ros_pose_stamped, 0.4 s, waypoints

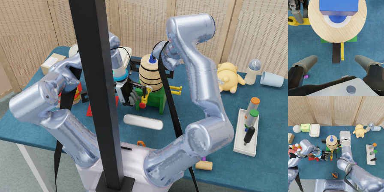R 484 -57 294, 2 19 -98, 100 -2 2, 64, tips 4 59 133, 5 142 141, -7 87 84, -25 86 81, -44 91 80. L 387 23 169, 14 -95 -27, -3 26 -96, 17, tips 0 72 134, 1 115 142, 11 83 87, 29 84 82, 48 90 80. Camera -438 -171 1050, 67 17 -72, 24 -97 0
right_pose: {position: {x: 0.4839, y: -0.0570, z: 0.2943}, orientation: {x: -0.710, y: -0.698, z: -0.074, w: 0.061}}
right_gripper: {position: 0.0644}
right_thumb: {thumb_x: 0.0037, thumb_y: 0.0586, thumb_z: 0.1333}
right_index: {index_x: 0.0052, index_y: 0.1421, index_z: 0.1408}
right_middle: {middle_x: -0.0069, middle_y: 0.0868, middle_z: 0.0837}
right_ring: {ring_x: -0.0251, ring_y: 0.0863, ring_z: 0.0808}
right_little: {little_x: -0.0443, little_y: 0.0910, little_z: 0.0801}
left_pose: {position: {x: 0.3874, y: 0.0230, z: 0.1687}, orientation: {x: -0.054, y: 0.794, z: -0.604, w: 0.048}}
left_gripper: {position: 0.0174}
left_thumb: {thumb_x: -0.0004, thumb_y: 0.0725, thumb_z: 0.1345}
left_index: {index_x: 0.0012, index_y: 0.1153, index_z: 0.1418}
left_middle: {middle_x: 0.0111, middle_y: 0.0826, middle_z: 0.0869}
left_ring: {ring_x: 0.0290, ring_y: 0.0836, ring_z: 0.0823}
left_little: {little_x: 0.0478, little_y: 0.0895, little_z: 0.0800}

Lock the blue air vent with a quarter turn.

right_pose: {position: {x: 0.4843, y: 0.0022, z: 0.3455}, orientation: {x: -0.714, y: -0.699, z: 0.001, w: -0.034}}
right_gripper: {position: 0.0717}
right_thumb: {thumb_x: 0.0037, thumb_y: 0.0587, thumb_z: 0.1333}
right_index: {index_x: 0.0052, index_y: 0.1420, index_z: 0.1408}
left_pose: {position: {x: 0.3875, y: 0.0229, z: 0.1687}, orientation: {x: -0.054, y: 0.794, z: -0.604, w: 0.048}}
left_gripper: {position: 0.0057}
left_thumb: {thumb_x: -0.0004, thumb_y: 0.0723, thumb_z: 0.1345}
left_index: {index_x: 0.0012, index_y: 0.1151, index_z: 0.1417}
